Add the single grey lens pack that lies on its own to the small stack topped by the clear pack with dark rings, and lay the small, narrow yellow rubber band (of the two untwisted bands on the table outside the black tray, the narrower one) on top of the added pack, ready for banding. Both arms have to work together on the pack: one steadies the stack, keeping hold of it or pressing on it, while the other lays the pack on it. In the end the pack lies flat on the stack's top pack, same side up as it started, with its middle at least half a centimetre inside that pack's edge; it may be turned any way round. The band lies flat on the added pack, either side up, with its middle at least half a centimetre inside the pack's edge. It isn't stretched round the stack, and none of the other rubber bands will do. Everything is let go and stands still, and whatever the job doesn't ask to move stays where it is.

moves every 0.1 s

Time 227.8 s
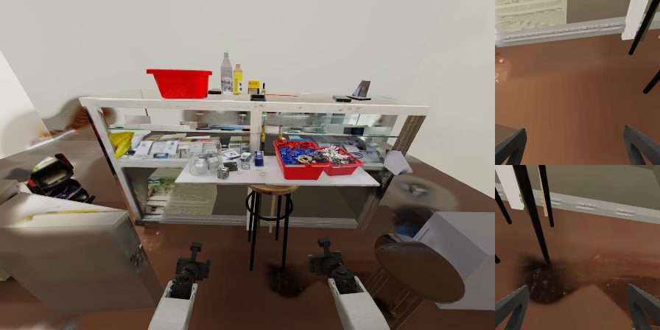C529 R582686368505559581599487504089e577660215 L441691364493562578599516496089e447659213 E500529

R500493500e500493500 L500493500e500493500
R500487500e500486500 L498485501e499486501
R499481500e499481500 L498478502e499481501
R499479499e499479499 L498476502e499479502
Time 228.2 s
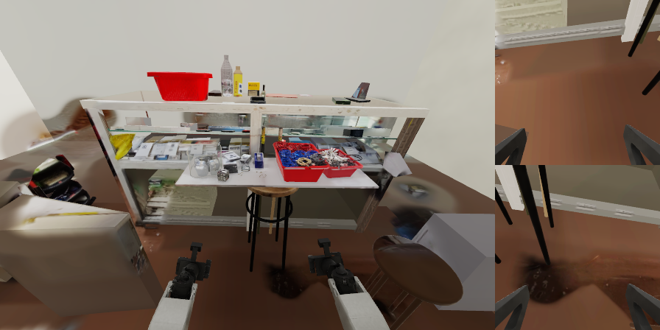C529 R584686366504559581599487504089e580659214 L444690362492562578599516497089e450659211 E500529

R500479499e499478499 L498476502e499478501
R500478499e500477499 L498476501e499477501
R500478500e500477500 L498476501e499477501
R499478500e499477500 L498476501e500477501
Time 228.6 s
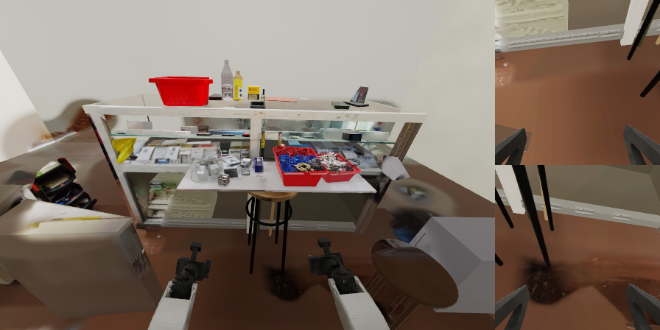C529 R579689370505559581599487504089e574662218 L439693366493562578599516497089e444662215 E500529

R499478500e499477500 L498476501e499477501
R499478499e500478499 L499476501e499477501
R500479499e500478499 L499477501e499477501
R499479499e499478500 L499477501e500477501
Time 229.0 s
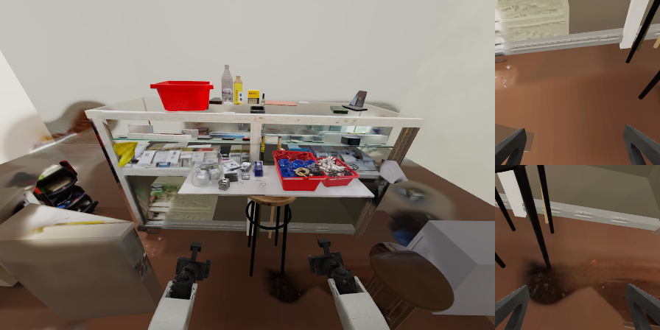C529 R583684368505559581599487504089e578657216 L442688365493562578599516497089e448657213 E500529

R500478500e499477500 L499477500e500477501
R500478500e499477500 L499477500e500477500
R500478500e500477500 L498476501e499477501
R499478499e500477499 L498476501e499477501
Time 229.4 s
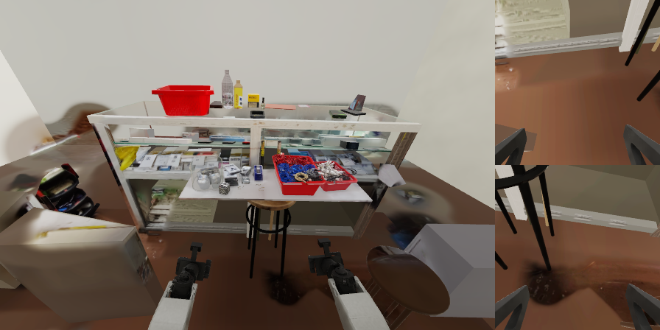C530 R585686368504559581599487505089e581659215 L444690363492562578599516498089e452659211 E500529

R499478499e499477499 L499476501e500477501
R500479499e499478499 L499477501e500477501
R500478500e499478500 L499477501e500477501
R500478500e500478500 L499477501e499477501
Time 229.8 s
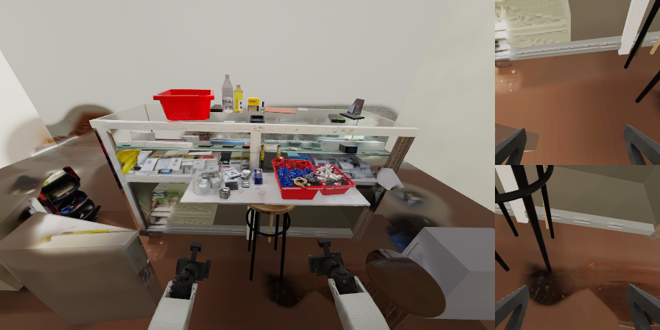C529 R582682368505559581599487504089e577655216 L442686365493562578599516497089e448655213 E500529

R500478499e500477500 L499477500e499477501
R499479499e499477499 L498477500e499477501
R500478499e499477500 L498476501e500477501
R500478500e499477500 L499476501e500477501
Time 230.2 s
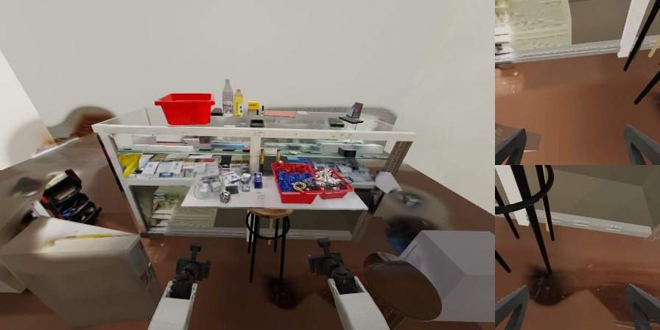C529 R585685368504559581599487504089e580658215 L444689364492562578599516497089e450657212 E500529

R500478500e500477500 L499476501e500477501
R499478500e500478500 L499476501e499477501
R499478499e499478499 L499477501e499477501
R500479499e499478499 L499477501e499477501
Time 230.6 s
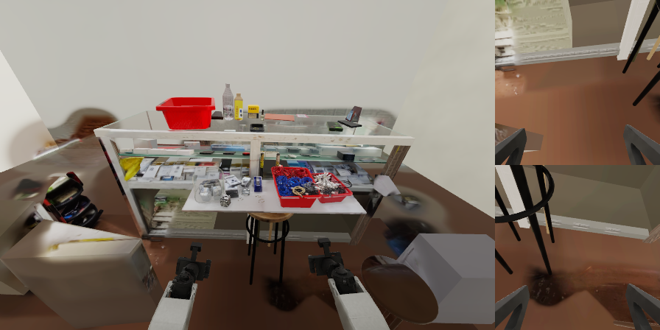C529 R585682368503559581599487506089e582656216 L444686362491562578599516498089e453655211 E500529

R500478499e500477500 L499476501e500477501
R499478500e500477500 L498476501e500477501
R499478500e499477500 L499477500e500477500
R500478500e499477500 L499477500e499477500
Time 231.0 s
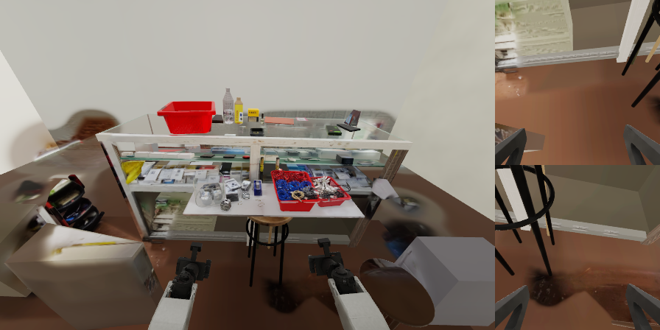C528 R581682369505559581599487504089e576655216 L441686366493562578599516496089e446655214 E500529

R500479499e499478499 L499477500e499477501
R500479499e500478499 L498476501e499477501
R499478499e500477499 L498477501e500477501
R499478500e499477500 L499477501e500477501
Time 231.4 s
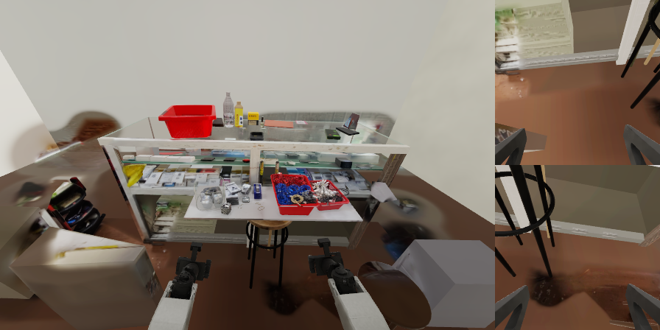C529 R588686366504559581599487504089e584659213 L448690362492562578599516497089e455659210 E500529

R500478500e499477500 L499476501e500477501
R500478499e499478500 L499476501e499477501
R500479499e500478499 L499477500e499477501
R500479499e500477499 L499477500e500477501
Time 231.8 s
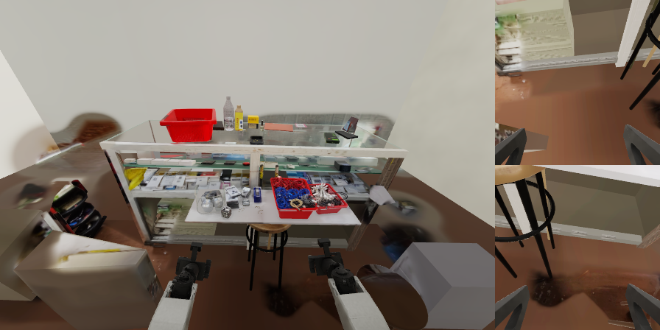C529 R586683367505559581599487504089e580656215 L445687364493562578599516497089e451656212 E500529

R500478500e499477500 L498477501e500477501
R500478500e499477500 L499476501e499477501
R499478499e499478500 L499476501e499477501
R500479499e500478499 L498477501e500477501
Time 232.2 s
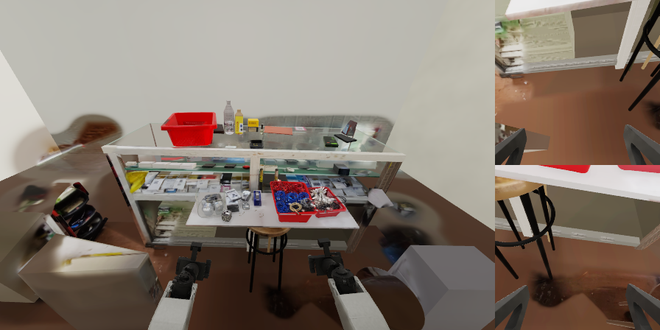C530 R582686366504559581599487504089e578659214 L442689362492562578599516497089e448658211 E500529

R500479499e500477500 L499477501e500477501
R500478500e499477500 L499477500e500477501
R500478500e499477500 L498477500e499477500
R499478500e499478500 L499477501e499477501
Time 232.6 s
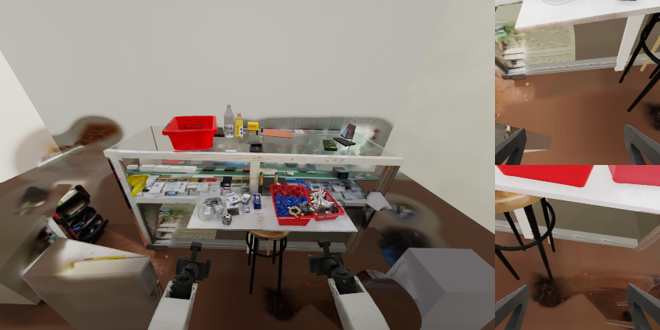C529 R583683366505559581599487503089e577656214 L443687363493562578599516496089e448656212 E500529

R499478499e500478499 L499477501e499477501
R500479499e500477499 L498477501e500477501
R500479499e499477500 L499477500e500477501
R500478500e499477500 L499476501e500477501
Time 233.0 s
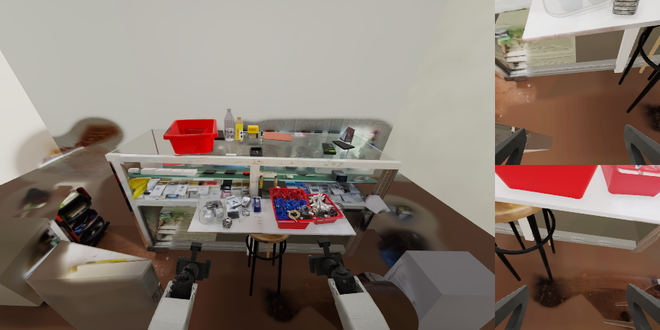C529 R582682367506559581599487503089e576655215 L442686365494562578599516496089e446655214 E500529

R499478500e499478500 L498477501e499477501
R500478499e500478500 L498477501e499477501
R500479499e500477499 L499477500e499477501
R500478500e500477500 L499477501e500477501
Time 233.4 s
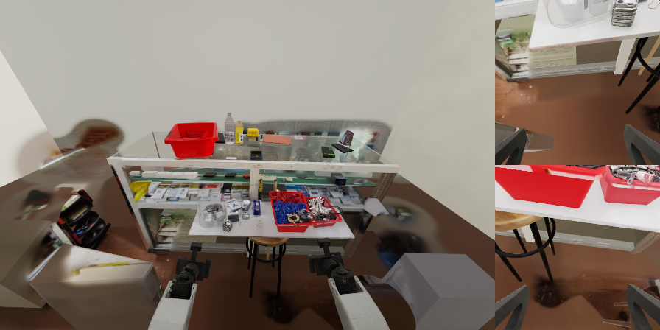C529 R581682368505559581599487504089e577655215 L441685364493562578599516497089e447655213 E500529

R500478500e499477500 L499476501e500477501
R500485499e499484499 L499482501e499483501
R499492499e499491499 L499490500e499490500
R499497499e500496500 L498496500e500496501
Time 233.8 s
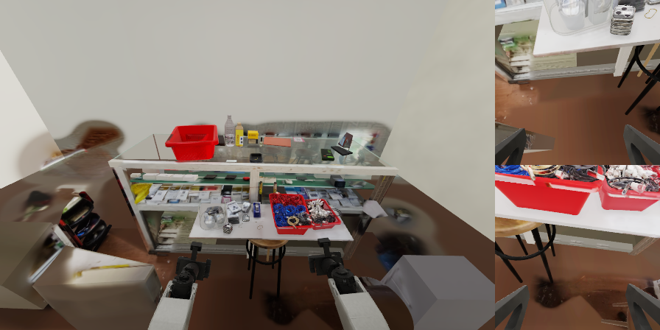C529 R584683370504559581599487504089e580656217 L444687366493562578599516497089e450656214 E500529

Re500497500 L498498500e500497501
Re499498500 L499498501e500498501
Re499498500 L499498501e499498501
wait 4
R501492500e500491500 L500492500e500491500
R500485500e500484500 L500485500e500484500
R500479501e500479500 L500479500e500479500
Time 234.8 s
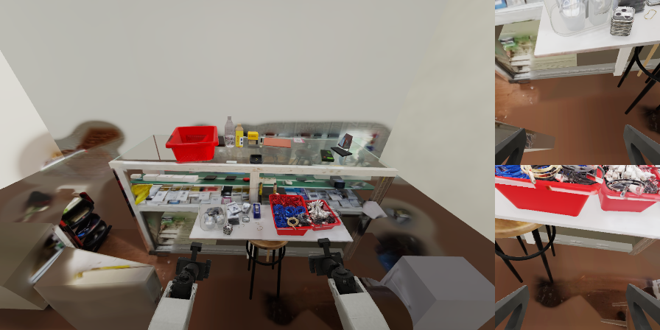C529 R584682369504559581599487504089e580655217 L444686365492562578599516497089e450655214 E500529

R500477501e500478500 L500477500e500478500
R500476500e500478500 L500477500e500478500
R500477500e500477500 L500477500e500477500
R500477500e500477500 L500477500e500477500
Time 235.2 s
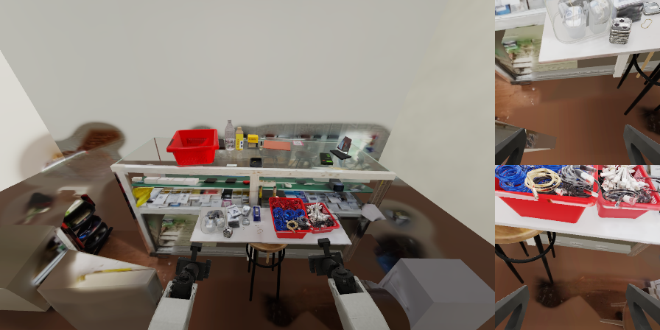C529 R581685367504559581599487505089e577658215 L440689363492562578599516497089e447658211 E500529

R500477500e500477500 L500477500e500477500
R500477500e500477500 L500477500e500477500
R500477500e500477500 L500477501e500477500
R500477500e500477500 L500477500e500477500
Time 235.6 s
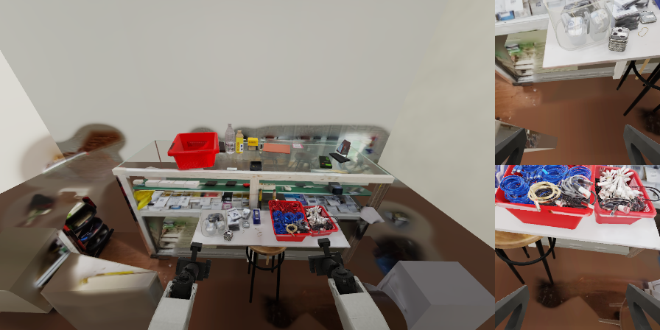C529 R584683368504559581599487505089e580656216 L443687364492562578599516497089e450656213 E500529

R500477500e500477500 L500477500e500477500
R500477500e500478500 L500477500e500478500
R500477500e500478500 L500477500e500478500
R500480500e500480500 L500480500e500480500
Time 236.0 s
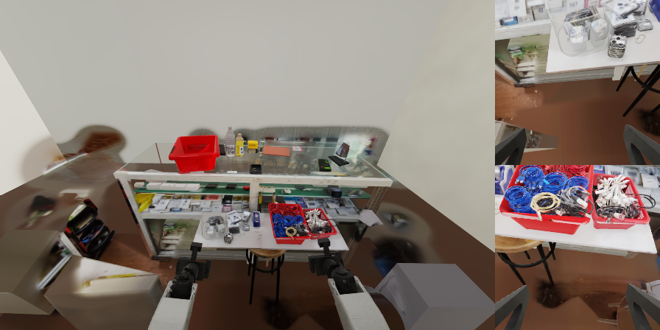C529 R585682371505559581599487504089e580656219 L445686368493562578599516497089e451655216 E500529

R500486500e500487500 L500487500e500487500
R500493500e500493500 L500493500e500493500
R500497501e500497500 L500497500e500497500
Re500498500 L500498501e499498501
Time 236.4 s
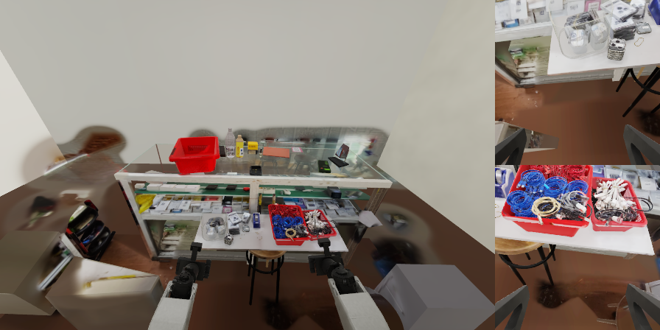C529 R584686370505559581599487504089e580659217 L444690366493562578599516497089e449659215 E500529

R500498500e500499500 Le500499500
hold
hold
L501498500
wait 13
R500498500
hold
hold
hold
hold
hold
hold
hold
hold
R496499500499493497500 L501499495501502499500
R493501499498486493500 L503499490502505498500
R496501498497483490500 L503498487502506498500
R502499499497484489500 L502502484501505498500
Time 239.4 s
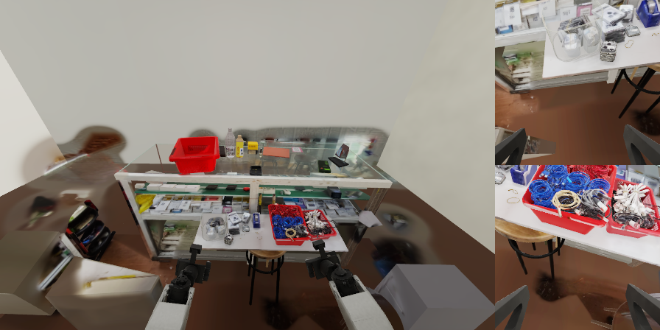C529 R580688368494562578595480523089e591658218 L445689364499560580599514491089e446659211 E500529

R500498501498484490500 L504501486502505497500
R497497502498483491500 L505500487502506497500
R497498501498483490500 L504500487502506497500
R499498501498484490500 L502500486502505498500
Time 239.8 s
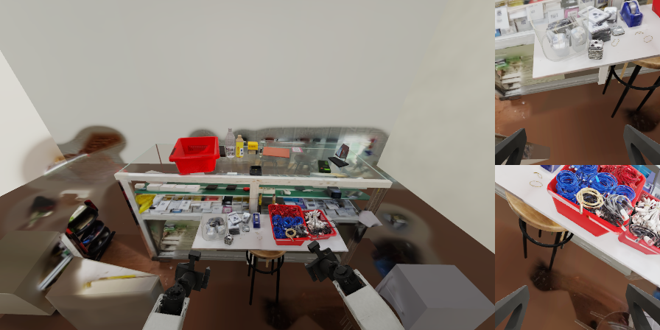C529 R576689368484566573584470546089e606653221 L447690359507558581598511483089e442658205 E500529

R499497502498484490500 L504500486502505497500
R497498502498484490500 L504500486502505497500
R497497502498483491500 L504499486502505497500
R498497502498483491500 L503499486502506497500
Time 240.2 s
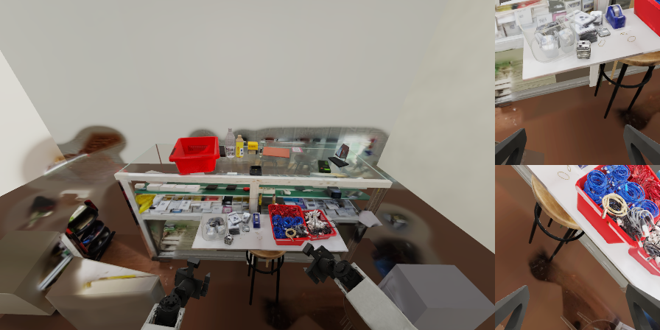C529 R572690367475572565566464566089e619647228 L450690354516555582597508476089e439656200 E500529

R499497503498484490500 L503499485502506497500
R499496503499484490500 L503500485502505498500
R496496503499484491500 L504500484502505498500
R497497503498484491500 L505500483502505497500
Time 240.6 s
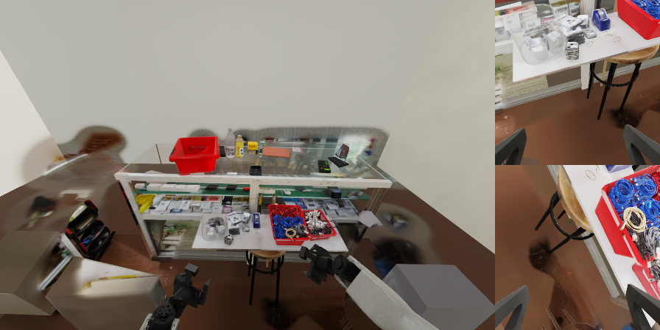C529 R569692366470577556544460580089e627641235 L451691348524551582595507468089e435655194 E500529

R497497503498484491500 L505500482502505497500
R496496504498484491500 L504500481502505497500
R495496504498483491500 L505500481501505497500
R494497504499483491500 L505500481501505498500
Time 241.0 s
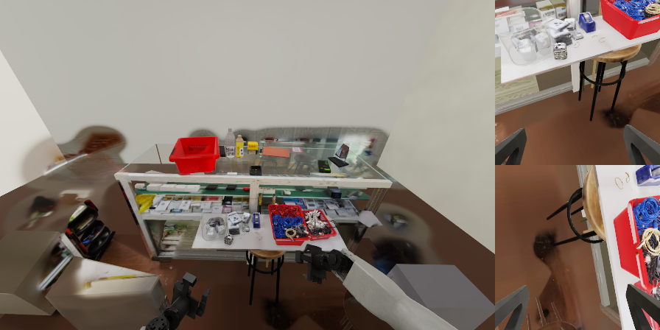C529 R565693365467583544518460590089e631636244 L454691341532548582592504462089e433652188 E500529

R493496504499484491500 L505499483502504498500
R492497502498484492500 L504499484501504498500
R490497502498484492500 L504499485501503498493
R490498503498484491500 L503498487501502498493
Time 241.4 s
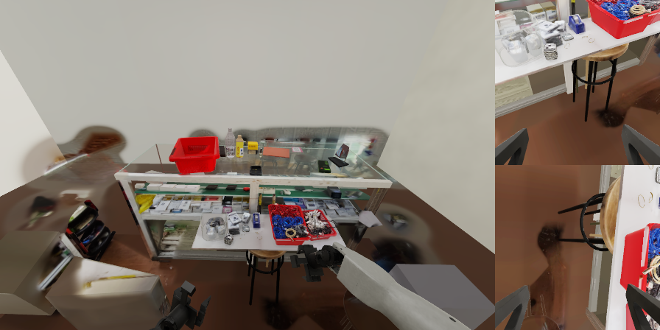C529 R561695364468589533491463592089e632632252 L455692335537546581590504457084e431650183 E500529

R490498504499486493488 L504499485501503498494
R491496505500489495488 L506499482501504498500
R489498501499489495481 L505500480501503498500
R486500499498488494487 L505500480501503498500
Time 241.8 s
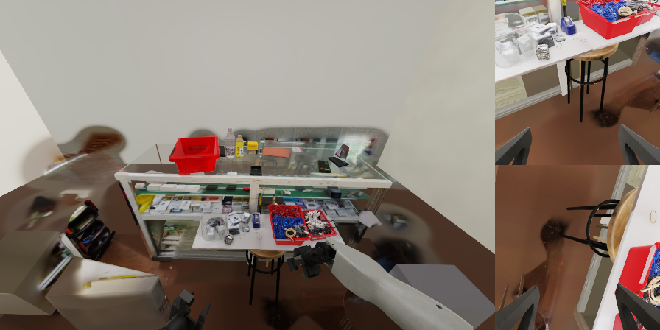C529 R558696363471592525472467590067e630630258 L457692329541544580588503453080e430648178 E500529

R483501500498486493485 L506500480501503497500
R480500501498484492492 L505499480501504498500
R480499502498483492487 L505499481501504498493
R479498502498483492491 L505499481501503498493
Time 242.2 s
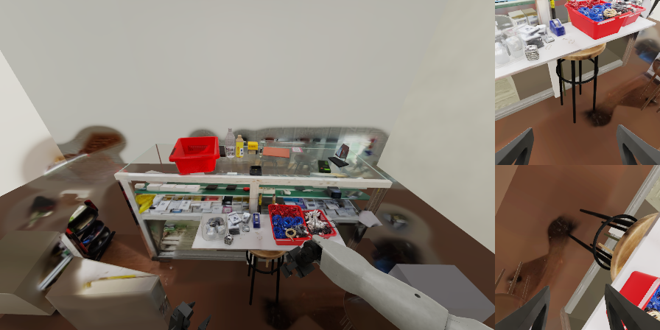C529 R551698361478596515449475582048e626629265 L460692321547541578585502448074e428645172 E500529

R480499501498484492487 L505499481501503498495
R480500501498484492492 L506499480501504497500
R479501501498483493487 L505499480501503498500
R479501501498483492491 L505499481501503498500
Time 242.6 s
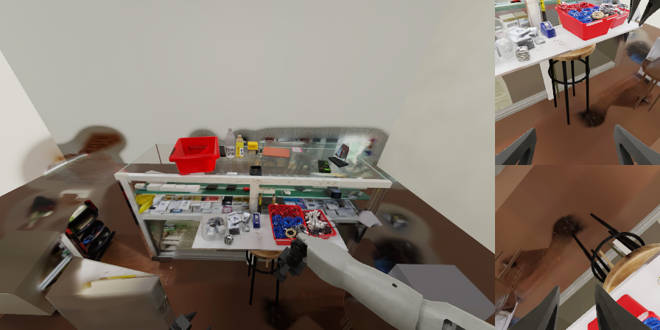C529 R543701360487599507428486568030e619628273 L462692314551538577583501444071e427642167 E500529

R481499501498485493486 L505499482501503498495
R483498501498487494491 L504500485501503498495
R487499502499489495500 L504498488
R494498503500494497500 L502498493
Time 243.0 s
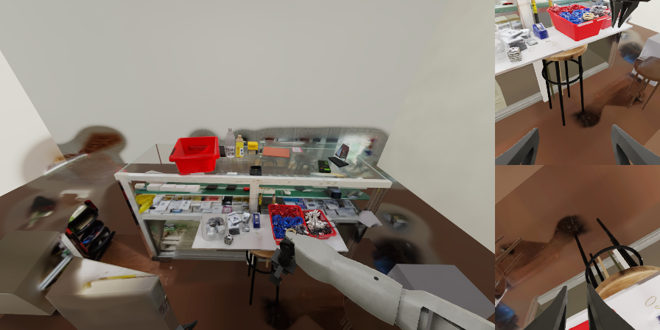C529 R537702359493600503417493556018e613628278 L464693308554537575581500441066e427640164 E500529

R494498501500496498492 L502497494501501499500
R495499500499494497492 L502498494
R494500500499493496495 L502498493500502499500
R491499501499493496500 L502498492
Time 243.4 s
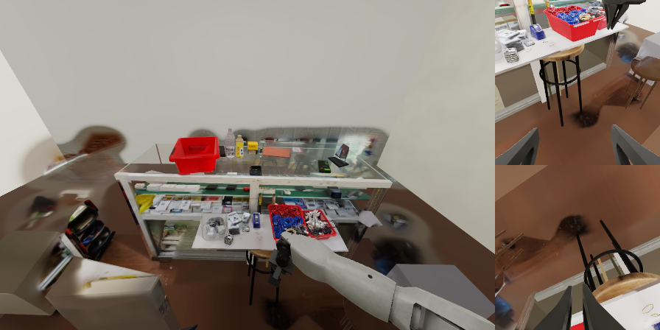C529 R536703359498600500413498549010e611627280 L464693306556536575580501440066e426639162 E500529

R490498500499493497500 L502498493501501498500
R492497501500495498500 L502498495
R498497502 L501498497
R501498502 L500498499
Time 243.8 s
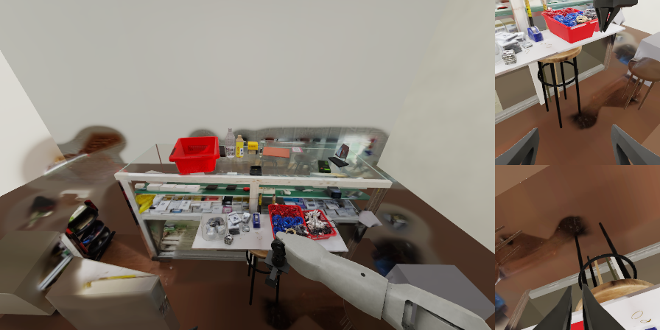C529 R533703358499600500410499544009e608627282 L465693305557535574579501439066e426638161 E500529

R502498501 L500498499
R501498501 L500498500
R501498501 L500498500
L500498500
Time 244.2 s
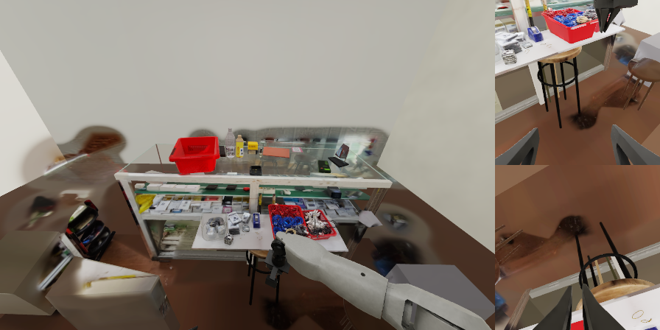C529 R533703359500600500410500544009e608627282 L465693305557535574579500439066e426638161 E500530

hold
hold
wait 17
E500656
E500656
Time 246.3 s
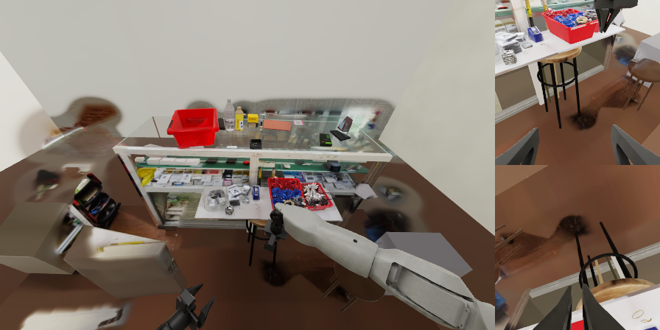C538 R530703353500600500410500544009e606628276 L462693298557534575579500439066e423639155 E500540

E500610
E500537
hold
hold
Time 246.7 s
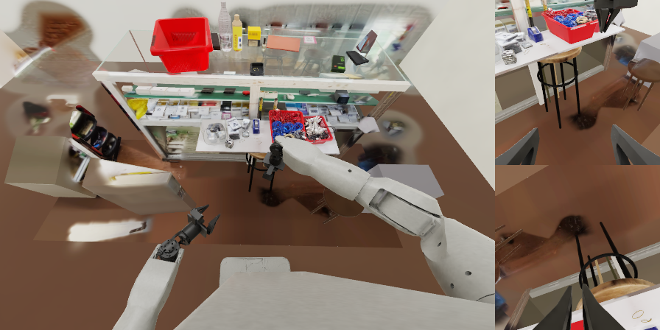C560 R530695352500600500410500544009e605619275 L462685297557534574579500439066e423630155 E500560

B504502499
B509503500
B514505500
B517506500
L500498500 B518507501
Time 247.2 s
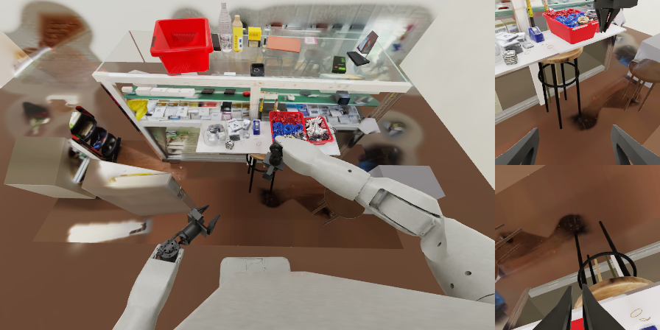C560 R536692356500600500410500544009e611617280 L468682301557534575580500439066e429628158 E500560

L500498500 B518507501
L500498500 B518507500
L501498500 B518507500
L500498500 B519507500
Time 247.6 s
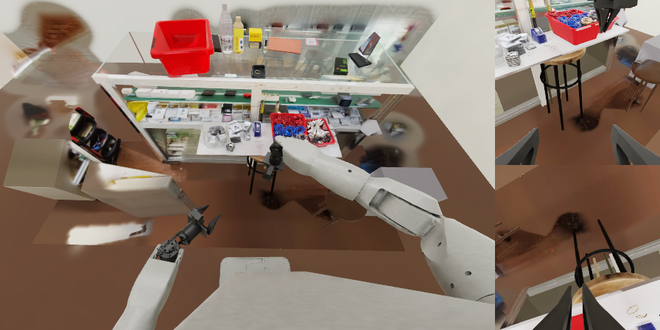C560 R529692350500600500410500544009e604617274 L461682297558534574579500439066e421628154 E500560

B519507501
B519507501
B518507500
B518507500
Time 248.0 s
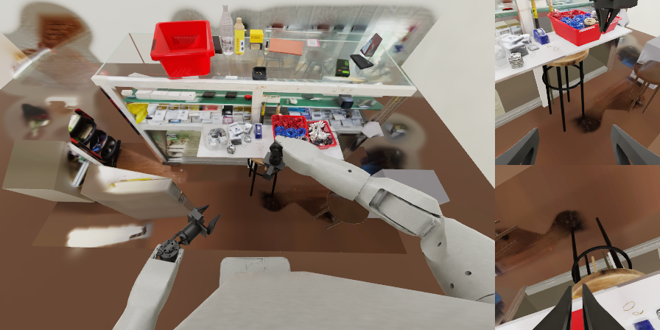C559 R536689353500600500410500543009e612614277 L469679298557534575580500440066e431625155 E500560

B518507501
B518507501
B519507501
B519507501
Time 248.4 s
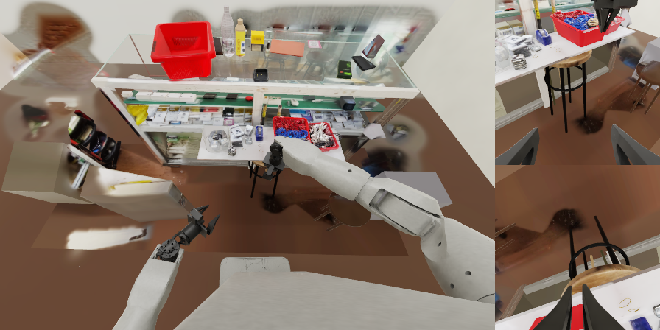C561 R535697354500600500411500545009e609621277 L466687301558534574579500438066e425632158 E500560

B519507501
B518507501
B518507501
B518507501
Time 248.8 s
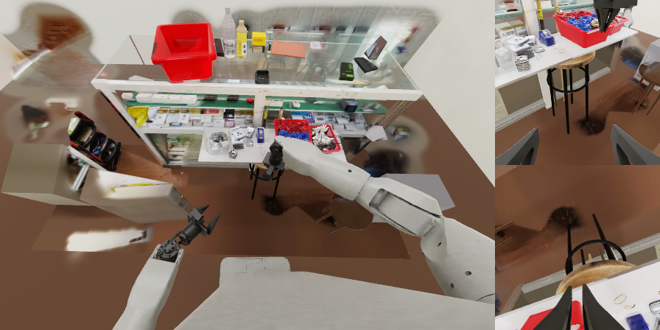C560 R537691358500600500410500544009e612615281 L468681304557534574579500439066e429626161 E500560

B518507501
B519507501
B519507501
B519507501
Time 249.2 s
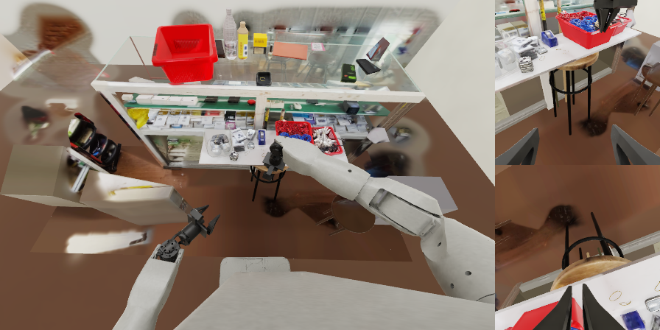C560 R532694354500600500410500544009e607618277 L464684299557534575580500439066e425629156 E500560

B518507500
B518507501
B518507501
B518507501
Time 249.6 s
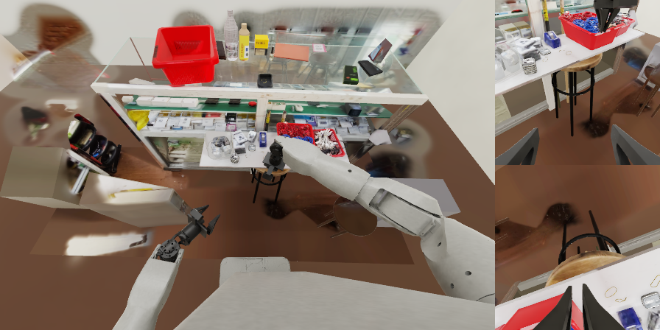C560 R532693354500600500410500544009e607618278 L464683300557534575579500439066e425629157 E500560

B518507501
B519507501
B519507501
B519507501
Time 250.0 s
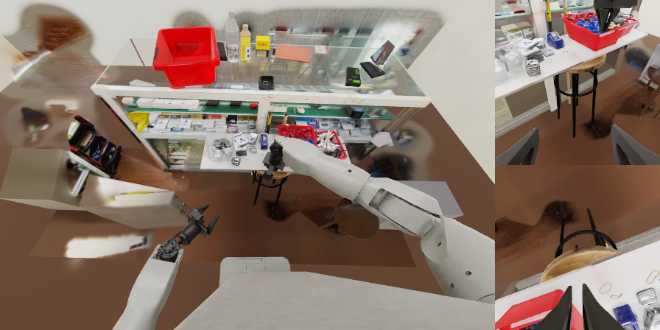C560 R536691351500600500410500543009e612615275 L469681296556534575580500440066e431626153 E500560

B518507501
B518507500
B518507500
B518507501
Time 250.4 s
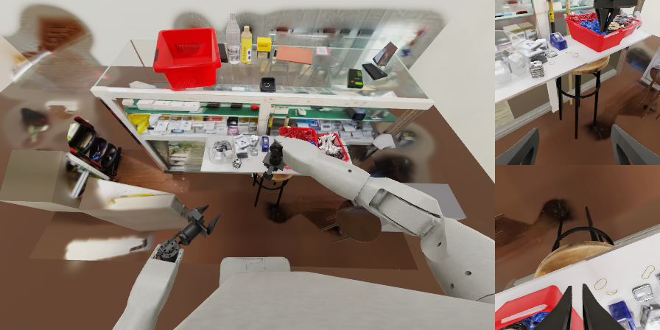C560 R533694354500600500410500544009e608619277 L465684299557534575579500439066e426630156 E500560

B519507501
B519507501
B519507501
B518507501
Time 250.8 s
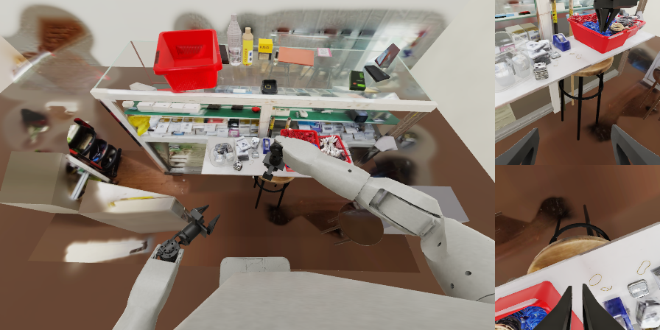C559 R533693354500600500411500545009e607618277 L464683300558534574579500439066e424629157 E500560

B518507501
B518507501
B518507501
B519507501
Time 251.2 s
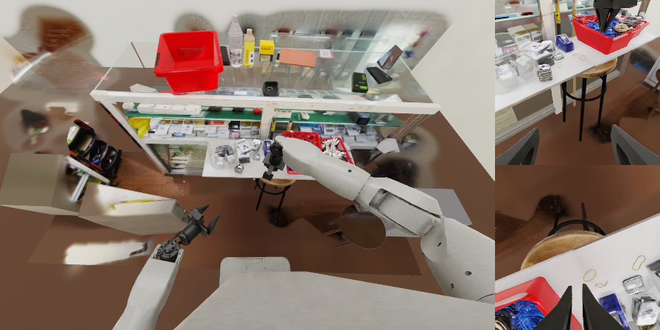C560 R531693353500600500410500544009e606617277 L463683298557534575580500439066e424628155 E500560

B519507501
B519507501
B518507501
B518507501
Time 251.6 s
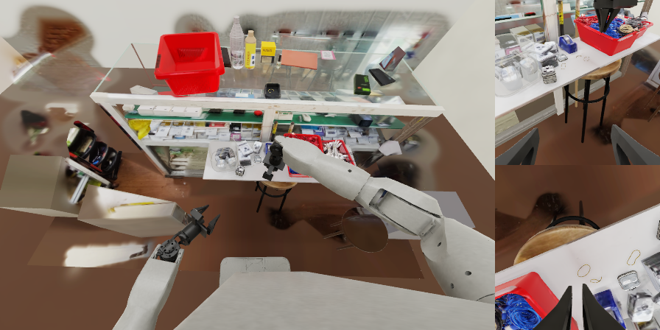C560 R532693354500600500410500545009e607617277 L463683300558534574579500439066e423628158 E500560

B518507500
B518507500
B519507501
B519507501
